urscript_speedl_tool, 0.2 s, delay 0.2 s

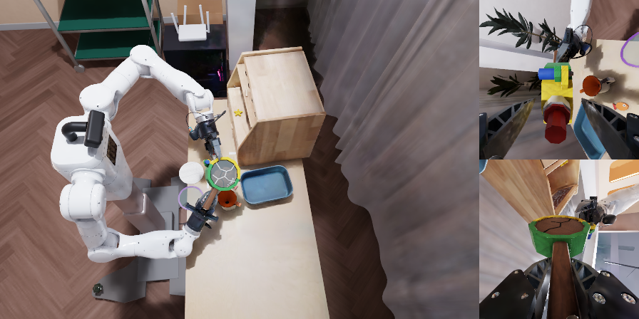R -102 1182 448, 52 -54 67, -85 -43 31, 24. L -84 1134 597, 28 46 -84, -29 88 38, 77. Camera 1431, 1 89 46, 100 -1 0

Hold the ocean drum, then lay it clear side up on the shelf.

speedl(in_tool([0.000, 0.000, 0.000, 0.00, 0.00, 0.00]), a=5) # right
rq_move(255) # right
speedl(in_tool([0.000, 0.000, 0.031, 0.00, 0.00, 0.00]), a=5) # left
rq_move(24) # left
